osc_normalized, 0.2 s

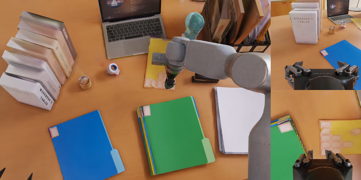R 555 -165 90, 2 3 -100, 94 -34 1, 35. L 304 465 169, 76 -30 -57, -37 -93 -2, 102. Camera 107 72 1251, 36 -8 -93, -21 -98 0

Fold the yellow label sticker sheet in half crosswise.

[0.041, 0.035, -0.027, -0.038, 0.025, 0.033, 0.31, 0.000, 0.000, 0.000, 0.000, 0.000, 0.000, -0.99]
